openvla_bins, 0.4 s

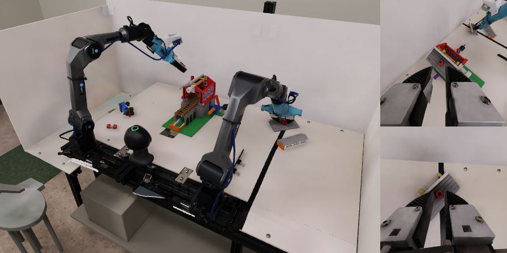R 418 -29 1192, 39 41 82, 86 16 -48, 22. L -33 -269 1227, 69 49 53, 22 56 -80, 26. Camera 840, 0 -82 -57

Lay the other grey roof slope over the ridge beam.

128 128 128 128 128 128 58 128 128 128 128 128 128 72
